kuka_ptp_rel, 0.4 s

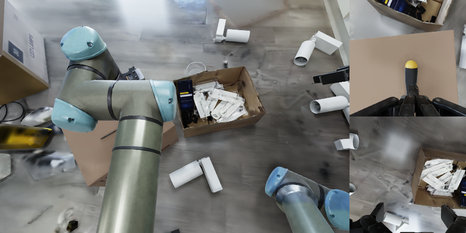R joints 45 -126 111 -94 -70 -42, 377 -365 410, 46 3 -89, -1 100 2, 88. L joints 69 -88 89 -91 -90 -122, 518 247 323, 0 0 -100, -98 -19 0, 0. Camera 215 137 862, 39 -5 -92, -31 -95 -8

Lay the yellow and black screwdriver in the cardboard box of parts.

L: PTP_REL {A1 0.05, A2 0.12, A3 2.34, A4 -2.45, A5 0.00, A6 0.05}
L: GRIP(41.8)
